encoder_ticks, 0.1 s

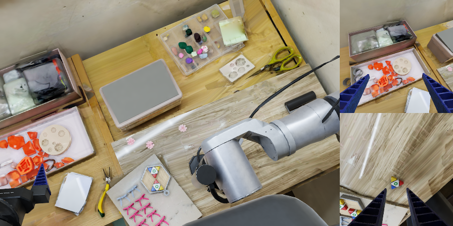R joints -58 -46 74 -132 -57 88 57, 180 -86 39, 0 0 -100, -76 -65 0, 41. L joints 25 36 26 -141 56 59 96, 339 321 170, 78 -21 -60, -26 -97 1, 103. Camera 181 19 957, 21 -7 -97, -32 -95 0
1393,1528,2888,543,1404,3050,2699,41,2336,2461,2342,441,2681,2714,3145,103

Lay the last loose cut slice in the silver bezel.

1399,1529,2893,546,1414,3045,2701,41,2336,2461,2342,441,2681,2714,3145,103
